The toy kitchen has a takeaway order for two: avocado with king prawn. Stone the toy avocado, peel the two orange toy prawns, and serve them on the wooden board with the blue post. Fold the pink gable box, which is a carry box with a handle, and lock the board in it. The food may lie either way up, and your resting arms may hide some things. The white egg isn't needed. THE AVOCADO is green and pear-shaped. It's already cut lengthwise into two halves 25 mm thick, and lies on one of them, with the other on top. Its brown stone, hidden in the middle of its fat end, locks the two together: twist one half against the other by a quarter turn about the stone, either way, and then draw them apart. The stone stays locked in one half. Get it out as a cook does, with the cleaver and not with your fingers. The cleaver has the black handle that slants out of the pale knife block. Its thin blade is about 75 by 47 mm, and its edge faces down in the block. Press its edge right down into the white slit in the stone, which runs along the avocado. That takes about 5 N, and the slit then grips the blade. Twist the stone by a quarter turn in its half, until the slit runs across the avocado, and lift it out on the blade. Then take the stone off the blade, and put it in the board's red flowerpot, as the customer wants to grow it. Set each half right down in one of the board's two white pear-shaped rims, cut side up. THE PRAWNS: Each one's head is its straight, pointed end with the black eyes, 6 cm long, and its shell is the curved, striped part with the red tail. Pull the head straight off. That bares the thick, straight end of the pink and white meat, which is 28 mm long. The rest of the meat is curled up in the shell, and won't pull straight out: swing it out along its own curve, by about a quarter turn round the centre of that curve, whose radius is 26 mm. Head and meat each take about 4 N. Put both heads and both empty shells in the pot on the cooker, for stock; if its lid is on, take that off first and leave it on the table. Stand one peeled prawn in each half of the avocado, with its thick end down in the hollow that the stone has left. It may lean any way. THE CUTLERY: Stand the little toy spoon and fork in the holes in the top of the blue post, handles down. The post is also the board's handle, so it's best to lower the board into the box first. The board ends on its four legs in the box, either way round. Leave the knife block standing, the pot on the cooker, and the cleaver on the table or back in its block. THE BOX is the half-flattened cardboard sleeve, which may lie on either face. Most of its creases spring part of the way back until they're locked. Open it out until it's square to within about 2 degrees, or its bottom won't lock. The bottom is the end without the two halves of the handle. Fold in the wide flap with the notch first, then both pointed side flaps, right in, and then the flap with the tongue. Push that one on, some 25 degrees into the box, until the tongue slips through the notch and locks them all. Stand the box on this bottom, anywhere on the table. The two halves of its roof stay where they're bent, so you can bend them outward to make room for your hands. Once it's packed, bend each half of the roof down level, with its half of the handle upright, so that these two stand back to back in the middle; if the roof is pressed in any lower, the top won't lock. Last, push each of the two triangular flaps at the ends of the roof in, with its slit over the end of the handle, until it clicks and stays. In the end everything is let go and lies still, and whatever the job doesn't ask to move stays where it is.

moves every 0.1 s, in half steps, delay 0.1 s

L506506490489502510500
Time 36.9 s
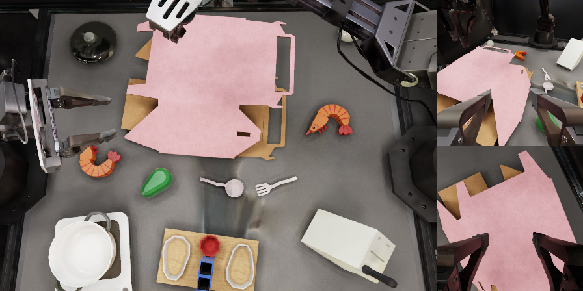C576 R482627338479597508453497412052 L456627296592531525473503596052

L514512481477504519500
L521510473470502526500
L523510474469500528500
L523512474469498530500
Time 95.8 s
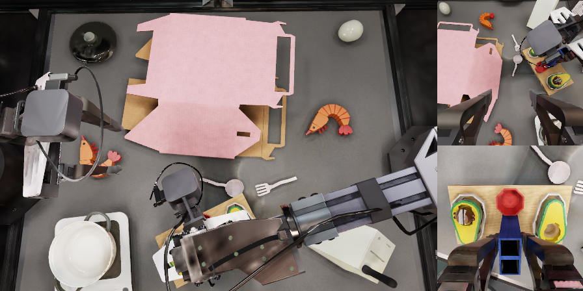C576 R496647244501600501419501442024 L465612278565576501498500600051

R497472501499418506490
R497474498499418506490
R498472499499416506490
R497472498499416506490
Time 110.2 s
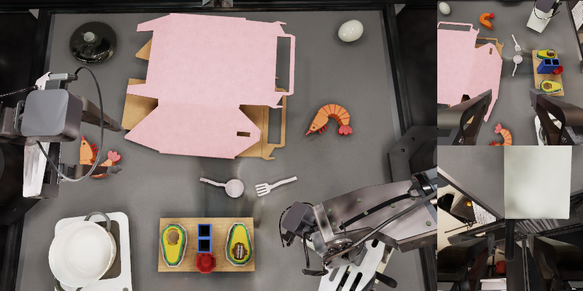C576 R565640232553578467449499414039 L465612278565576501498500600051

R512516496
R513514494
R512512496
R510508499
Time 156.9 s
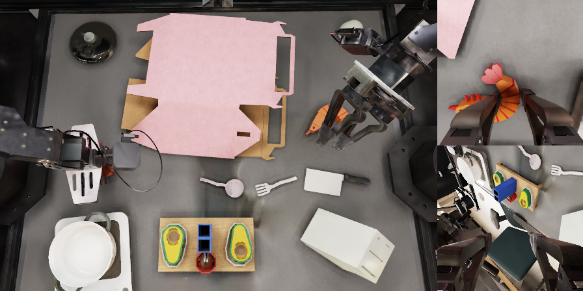C576 R540616281441559446430428497046 L438672279501600500487500599025

R500504500 L483510497500500504475
R500506500 L483510497499502506490
R501504498 L483510497499500506490
R501504498 L482510496499500506490
R501504498 L483510497499500506490
R501504498 L483510497499500506490
R501504498 L490480496501502503490
R500504500 L496450495500504500490
R501504498 L499450494
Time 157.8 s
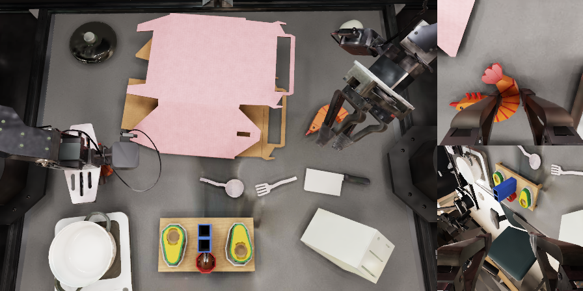C576 R540616281441559446430428497046 L437669280501600500487500599025

R501504498 L515446491505518496490
R501504498 L526442485511532493490
L534442479515542491490
R500506500 L536452480518542490490
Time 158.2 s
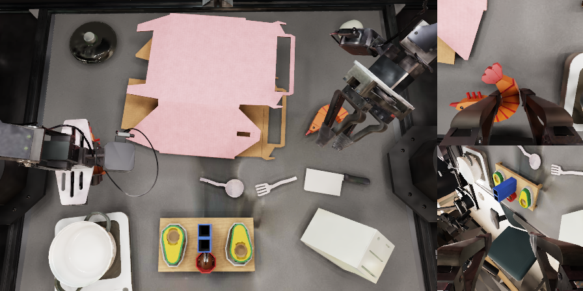C576 R540616281441559446430428497046 L442658278507600507503493600025

R500504500 L536460480518542490490
L538462481519542488490
R501504498 L540466480517542487490
L540468480517544487490
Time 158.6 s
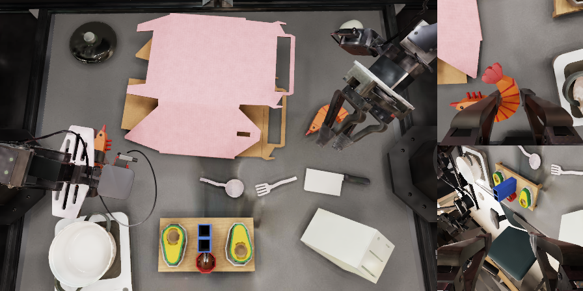C576 R540616281441559446430428497046 L448651275517597515525481595025

L541472479517544487490
R501506498 L540474478519542488490
L540478478519542488490
R500506500 L540482478519542488490
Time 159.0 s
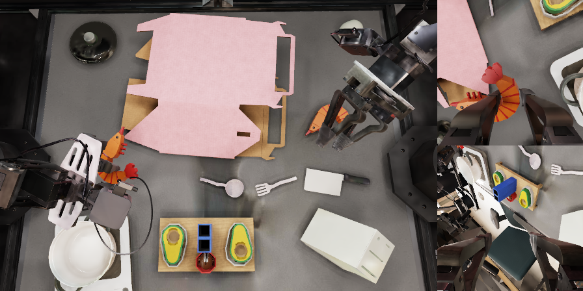C576 R540616281441559446430428497046 L453647272527594519543470585025

R500504500 L541482479519542488490
R502506501 L543484477518542490490
R471508501500498500500 L535490477515538491490
R441512504502494501500 L532492480512532491490
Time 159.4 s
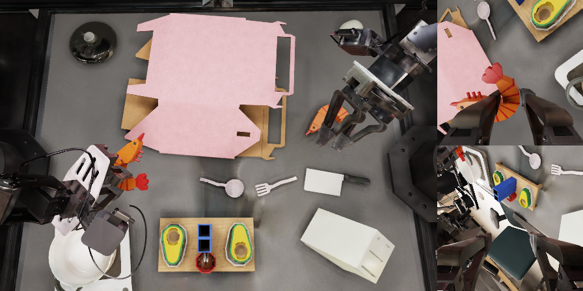C576 R537617281441559445430428497046 L460643269540589521559457568025

R422512501502492504500 L529492480512530491490
R443506500502494504500 L518498486509520496490
R441504501501494503500 L516502486509522496490
R432504503501492503500 L517504484511526497490
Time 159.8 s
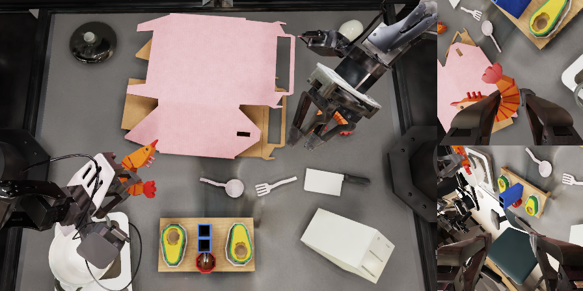C576 R526619282443559443431428494046 L464642268547586521565450557025

R420506500501490506500 L520506482512528496490
R417508498501490506500 L519508481512528496490
R417506498501490506500 L520510482512530496490
R417504498501490506500 L518512483512530496490
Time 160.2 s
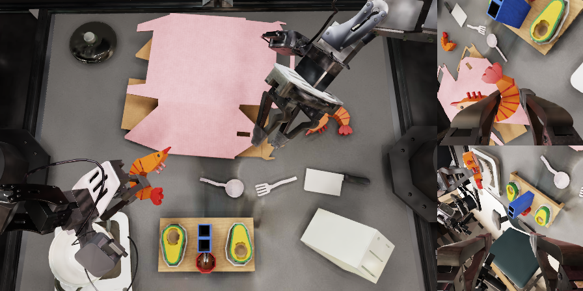C576 R511621282445558440433427491046 L468641266554582519570443543025

R415504497502490504500 L518514483512528496490
R416502495500490504500 L519514484513528494490
R424502493501492503500 L515516483514526497490
R449500494501494503500 L510516487510520499490
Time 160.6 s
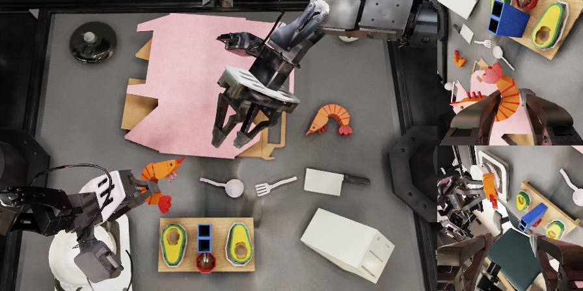C576 R497623282447558438434426487046 L472641264561578516572437528025

R462502486 L506516487507518500490
R469506481 L503516488507516500490
R474506477 L504516490507514500490
R478504479 L501516494506512501490
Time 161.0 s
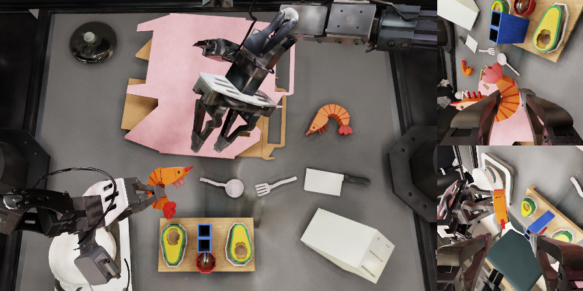C576 R492625280448558437434426486046 L474641263564575514573434520025

R482500484501498503500 L501516494505510503490
R485498486 L499516494505508503490
R485496486 L498516496503506502490
R488496485 L498514496503508502490
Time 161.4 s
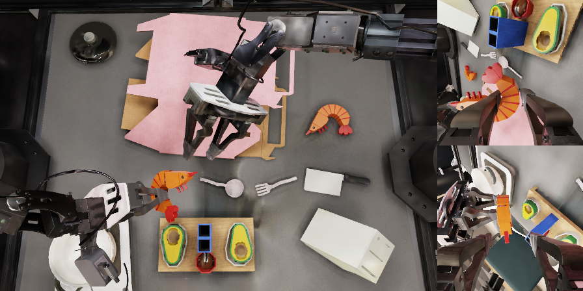C576 R490627278448558437434426486046 L475642262565574513573433515025

R488496485 L499516497503506502490
R488494485 L499516497503506502490
R492492490 L496516500
R497488493 L492516502
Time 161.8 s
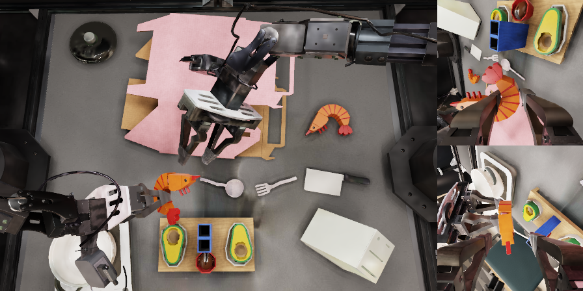C576 R488629276448558437434426486046 L476642261567573511573432512025

R499486497 L492516502
R499488497 L492516502
R499488497 L493514500
R499488497 L493514500
R499488497 L493514500
R500488496 L493516500
R499488497 L492516502
R499488497 L493514500
R501488498 L493514500
R501492498 L492516502
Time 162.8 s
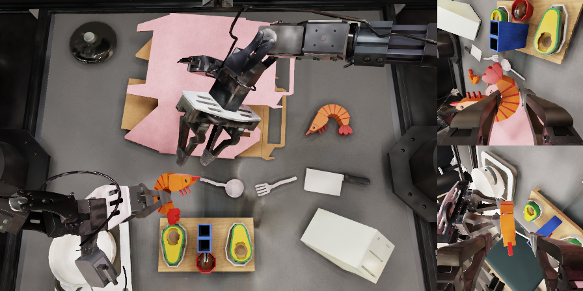C576 R488628276448558437435426486046 L476642262567573511573432511025

R501492498 L493514500
R501490498 L492516502
R500490500 L493516500
R500490500 L493514500
R500490500 L493514500
R501492498 L491516499
R501490498 L491516499
R501490498 L492516502
R500490500 L493514500
R500490500 L493516500
R500492500 L493514500
R500490500 L491516499
R502490501 L493514500
R504492490506510506500 L493514500
R505494480511520512500 L492516502
R506500471513524510500 L493514500
R505506470511522509500 L492516502
R497512479507514504500 L492516502
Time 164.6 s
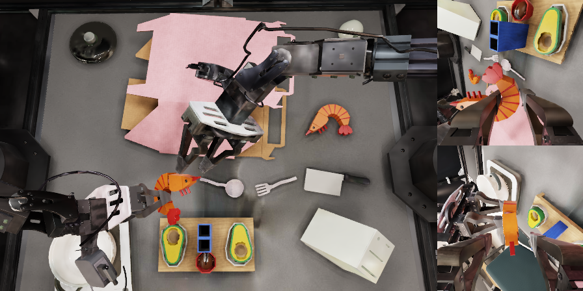C576 R487629272438558448438423489046 L476642262567573511573432511025

R493512489503506502500 L493514500
R492512495 L491516499
R495516497 L493514500
R494518494 L493514500
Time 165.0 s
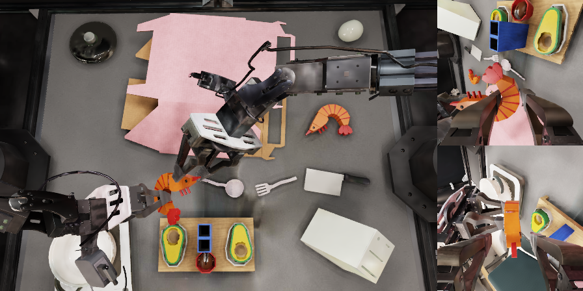C576 R485630270435558450438422490046 L476642262567573511573432511025

R493518493 L493514500
R489514491 L493516500
R490508494 L492516502
R494508494 L493514500
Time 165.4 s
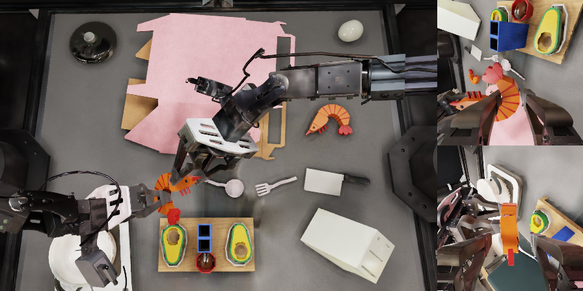C576 R484632269436558450438422490046 L476642262567573511573432511025

R497504501 L493514500
L493514500
L493512500
R499504502 L493514500
L493514500
L493514500
L492516502
L493514500
L491514499
L490516501
L493514500
L493514500
R500500500500502500460 L493514500
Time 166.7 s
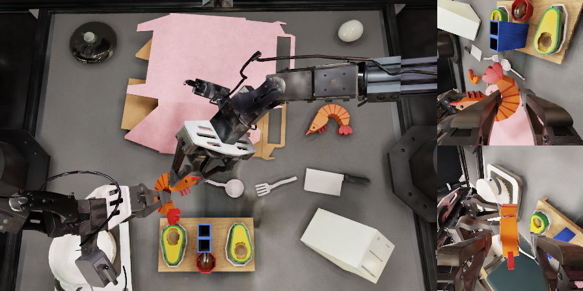C576 R484632269436558450438422489046 L476642262567573511573432511025

R500500500500500500460 L493514500
R502500501500500500468 L492514502
R501500498498500499481 L493514500
R501500498500500500481 L493514500
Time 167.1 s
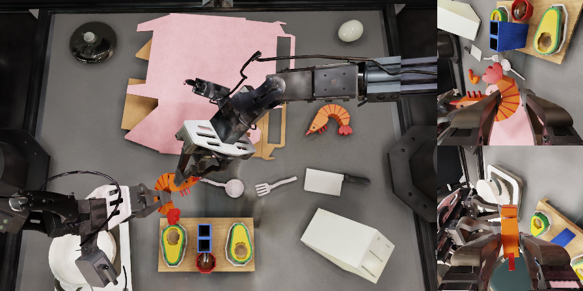C576 R484632269435558451438422489020 L476642262567573511573432511025

R501500498500500500481 L493514500
L493514500
L492514502
L493514500
L491516499
L493514500
L493516500
R514492497 L493514500
R526480495 L493514500
R533472497 L493516500
R534474498 L493514500
R533476499497502498490 L493514500
R534478502 L493516500
